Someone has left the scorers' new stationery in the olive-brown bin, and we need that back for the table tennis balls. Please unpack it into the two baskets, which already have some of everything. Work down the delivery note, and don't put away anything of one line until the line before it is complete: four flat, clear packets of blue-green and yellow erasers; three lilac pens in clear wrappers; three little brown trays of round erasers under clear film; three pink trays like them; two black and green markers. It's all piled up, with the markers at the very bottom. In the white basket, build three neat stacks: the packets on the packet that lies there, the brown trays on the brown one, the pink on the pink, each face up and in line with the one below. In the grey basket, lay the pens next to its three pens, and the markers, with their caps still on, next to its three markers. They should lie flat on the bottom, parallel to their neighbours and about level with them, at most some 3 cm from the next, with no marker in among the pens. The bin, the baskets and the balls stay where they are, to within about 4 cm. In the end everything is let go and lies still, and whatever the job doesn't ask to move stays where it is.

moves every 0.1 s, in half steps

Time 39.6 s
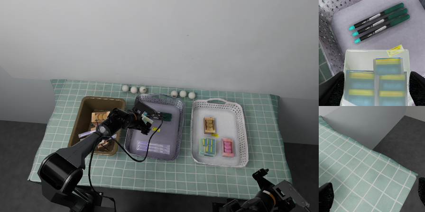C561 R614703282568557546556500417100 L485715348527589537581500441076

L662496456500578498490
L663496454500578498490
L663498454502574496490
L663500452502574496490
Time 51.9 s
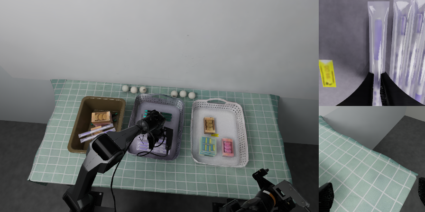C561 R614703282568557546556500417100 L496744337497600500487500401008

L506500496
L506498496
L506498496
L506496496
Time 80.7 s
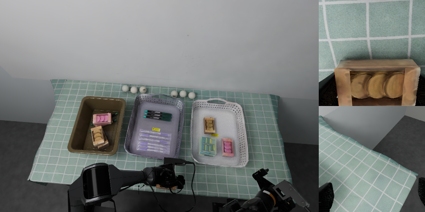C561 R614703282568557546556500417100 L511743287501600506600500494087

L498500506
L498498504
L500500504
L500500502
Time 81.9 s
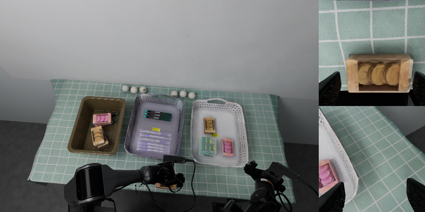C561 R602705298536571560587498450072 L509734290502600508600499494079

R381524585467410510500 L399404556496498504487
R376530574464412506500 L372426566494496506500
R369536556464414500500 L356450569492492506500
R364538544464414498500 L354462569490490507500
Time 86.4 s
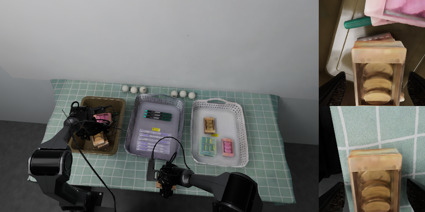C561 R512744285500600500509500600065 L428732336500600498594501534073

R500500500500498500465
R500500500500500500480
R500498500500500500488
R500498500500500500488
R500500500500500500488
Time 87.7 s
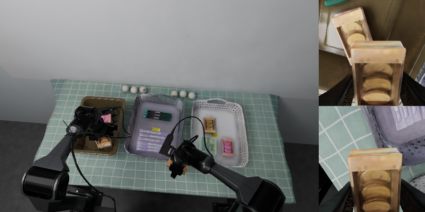C561 R525721302500600503549498587050 L443716328501600502597499523051

R589462607500584504490 L638448405500530498490
R589472609502584506490 L640464399498530498490
R591484611500582504490 L640480397498530500490
R591494613500580504490 L642488399498528500490
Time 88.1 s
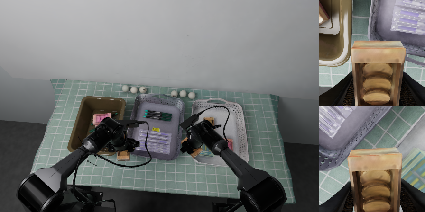C561 R540718321500600505583497556050 L467711312502600501600498504051

R593504614498576504490 L644504403498524500490
R593512616500574504490 L643518407498520500490
R593524616498568504490 L635552416498512502490
R591532617498564504490 L628576426500508500490
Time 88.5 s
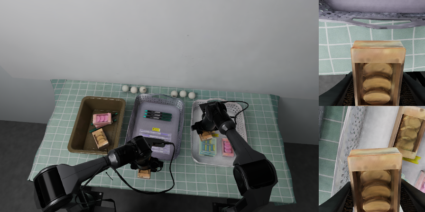C561 R556721341501600504598498518050 L490717296500600498600500491051

R578542599498552504490 L599598450502500500490
R565550584498542502490 L572610468502494500490
R541552556498526502490 L543598487502492498490
R524550537498516502490 L522586497502494500490
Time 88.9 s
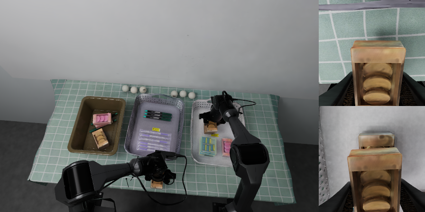C561 R566731353502600501600498497050 L501735290499600498600501492051

R509542521498508504490 L510564499
R503534518 L508550500
R501516514 L506528500
R499502512 L504512500
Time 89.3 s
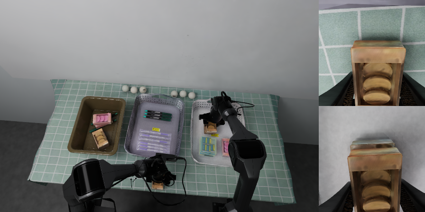C561 R567737355502600499600498495050 L501743290499600499600501493051

R498494508
R498494508
R498494508
R498494506
R498494506
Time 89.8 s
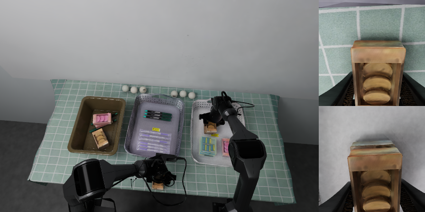C561 R567737355501600499600499495050 L501743290499600499600500493051

R498494506
R500496504
hold
hold
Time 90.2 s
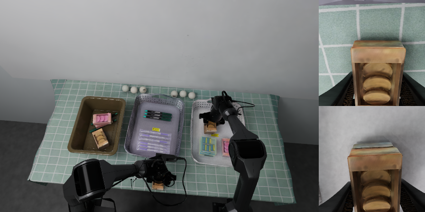C561 R567737356501600500600499494050 L502743290499600499600500493051

hold
hold
R500498500500500498514 L500500500500500500514
R500498500500500498512 L500500500500500500513
R498498500500500500508 L500500500500500500508
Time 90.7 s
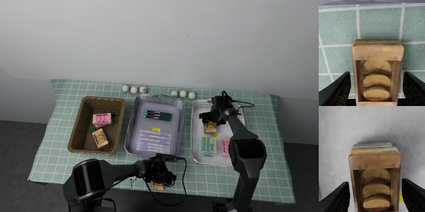C561 R567737356501600500600499494061 L502743290499600499600500493062

hold
hold
hold
R492470493 L496470502
R485442485504500500500 L492442504
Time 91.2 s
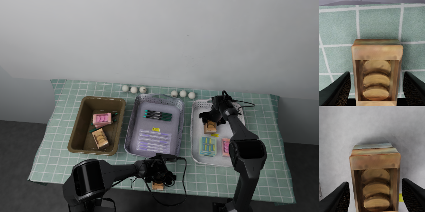C561 R567735356501600501600500494061 L502741290500600499600500493062

R451424449506502500510 L463408524500496500510
R420424413504504500510 L434388542500492500510
R394450380500506498505 L398400564500486502505
R386472367498510496500 L375420578500482502500
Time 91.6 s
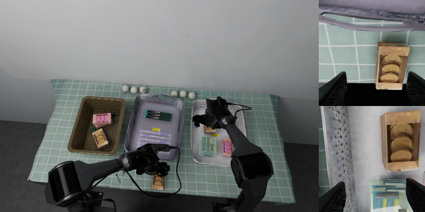C561 R553723343500600505600501491071 L492725297502600499600498500071

R385488361498512496500 L357446583500476504500
R385496361500514496500 L349462583498472506500
R385502365502514496500 L347474584498468504500
R384506369504512498500 L347480584498466504500
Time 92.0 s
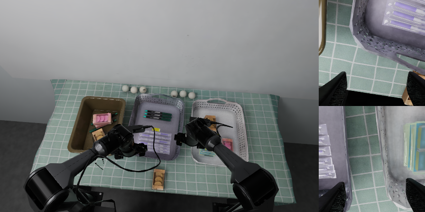C561 R532721319502600504599499485071 L468719313501600500598499519071

R384510369504508498500 L349488581498464502500
R386512369506504500500 L351492581498462502500
R388518373506496500500 L355498579498462502500
R390522375506492500500 L361502581498464502500
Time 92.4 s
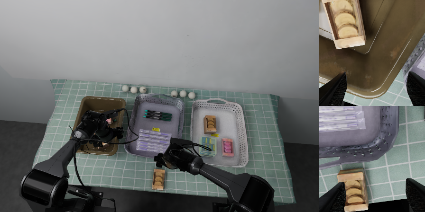C561 R512722297501600507599500485071 L444718327501600500591499542071

R412530399504490498500 L388512565498472500500
R431540424502490498500 L411518552498478500500
R461530460502494498500 L450514529498488500500
R483518485 L475506518
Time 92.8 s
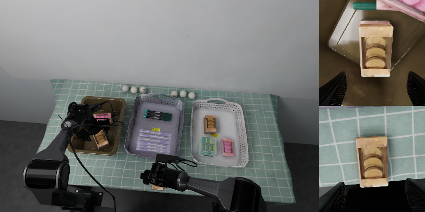C561 R501726285500600508599500490071 L431722333501600497585501553071

R496510498 L491498511
R500508502 L495496510
R502508502 L495496508
R502506502 L495496508
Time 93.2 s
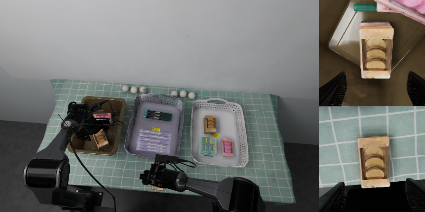C561 R501727285501600509599500490071 L431722333501600498585501553071

L496496506
L496498504
hold
hold
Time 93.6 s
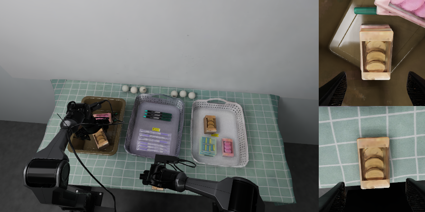C561 R501727285501600509600499490071 L430721334501600498585500553071

hold
hold
R502528508 L500528504
R503556518 L498556506
R503574520 L496574506
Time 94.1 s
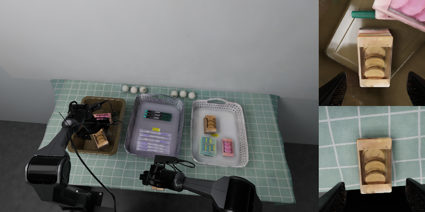C561 R501732286502600509600499490071 L430726336500600499585500552071

R505578520 L498578500
R505564516 L500566498
R505552512 L500554496
R504530508 L502532496
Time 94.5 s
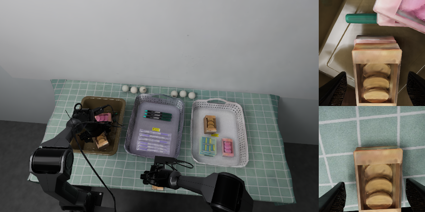C561 R500742288501600509600500491071 L429736336500600499585501552071

R506514506 L504516494
R508504504 L504506492
R508504504 L504506492
R508502504 L503506490
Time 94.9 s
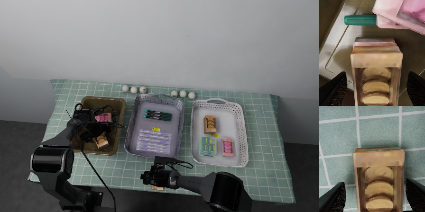C561 R500743288501600509600500491071 L429737336500600500586500552071

R508502504 L503506490
R506502502 L504504492
R504502502 L504502496
hold
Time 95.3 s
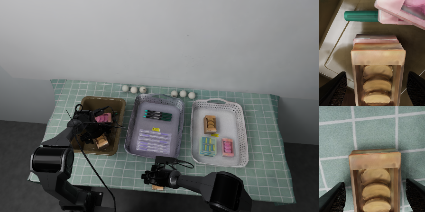C561 R501744288502600509600499490071 L429737335500600498585501552071

hold
hold
hold
R500498500500500500467
R500498500500500500467
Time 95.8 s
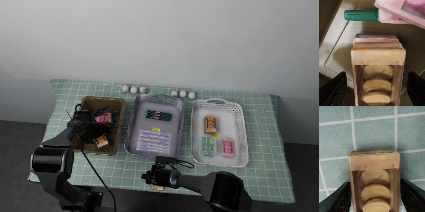C561 R501744288502600509600499490054 L429738335500600498585500552071

R500500500500500500481
R498500500500500500488
R498500500500500500488
R498498500500500500488
R500470500502498502490 L500498500500500500467
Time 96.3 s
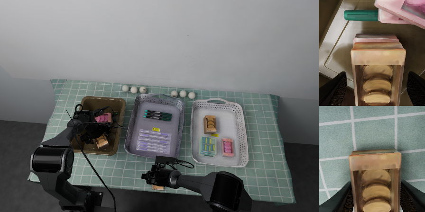C561 R501744288502600509600499490050 L429738335500600498585500552064

R500442500502496504490 L498498500500500500467
R508392507502490504490 L500470500500500500481
R513358515502482506490 L500440498500498500489
R538352538502484504490 L513398489502498500489
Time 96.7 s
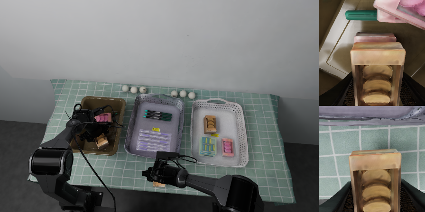C561 R503728291499599511600502496050 L430733335501600499585500553050

R564362556502490504490 L527370480500500500489
R589398581 L563382454500512502490
R604426596502502502490 L594402432498524502490
R611458605500502500490 L617440415496534502490
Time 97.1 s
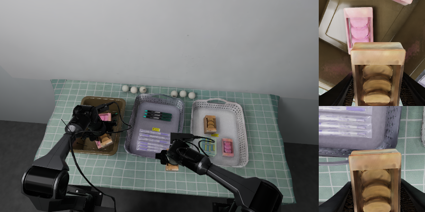C561 R518712306498599513600503496050 L442716329502600500589498546050

R613476609502502500490 L625462410498540502490
R611494611500500500490 L631480408498542502490
R609506612500500500490 L630494406498542504490
R607520614500498498490 L628504406498540504490
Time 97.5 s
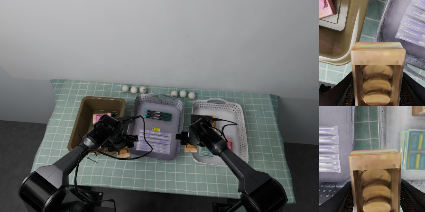C561 R538712324501599512600500493050 L465713314502600499598498522050

R605530616 L628510406500540504490
R601538618500494500490 L629520412500536502490
R599544618 L633528418502534502490
R587546605500496502490 L630550430504526500490
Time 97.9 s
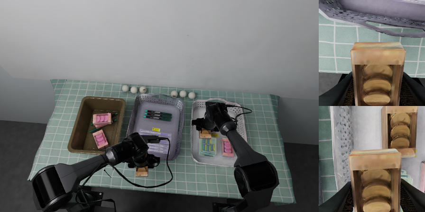C561 R557720343502600510600498494050 L486717298499600497600501500050

R576544592500498502490 L624568434504522498490
R552540571 L589588456504512498490
R537536556502500502490 L561596476504504498490
R520532537 L534588494
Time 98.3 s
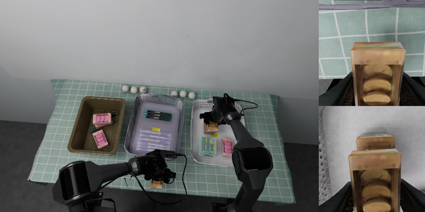C561 R567728353503600508600498494050 L500732290499600497600501493050

R510528527 L516578501
R501516518 L508558502
R497504512 L506546502
R495496510 L504526502
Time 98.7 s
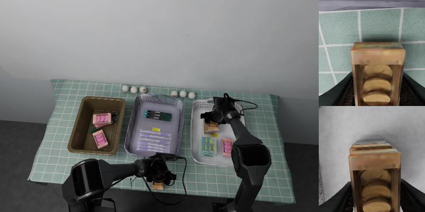C561 R568732355503600508600498494050 L501742290499600498600501493050

R495496508 L502512502
R495496508
R495496508
R494496506
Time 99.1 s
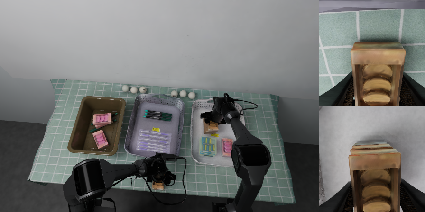C561 R568732355502600509600498494050 L502743290500600498600500493050

R496496504
R498498502
hold
hold
